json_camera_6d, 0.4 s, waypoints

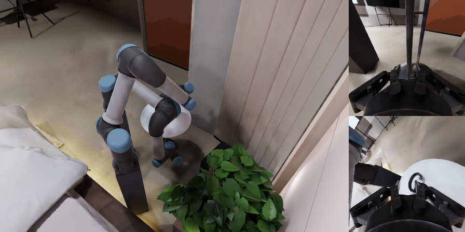R -89 -117 1639, -64 22 74, 77 11 63, 44. L -92 258 1953, -41 -31 86, 90 -31 31, 44. Camera 1660, 0 -70 -72
{"right": {"position": [-0.089, -0.117, 1.639], "rotation": [-0.060, -0.969, 0.239, 0.767, 0.108, 0.633], "gripper": 0.044}, "left": {"position": [-0.092, 0.258, 1.953], "rotation": [-0.171, -0.897, -0.407, 0.897, -0.313, 0.312], "gripper": 0.044}}

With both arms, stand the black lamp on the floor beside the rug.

{"right": {"position": [-0.043, -0.130, 1.596], "rotation": [-0.060, -0.970, 0.236, 0.769, 0.106, 0.631], "gripper": 0.044}, "left": {"position": [-0.061, 0.276, 1.898], "rotation": [-0.174, -0.898, -0.404, 0.897, -0.314, 0.311], "gripper": 0.044}}
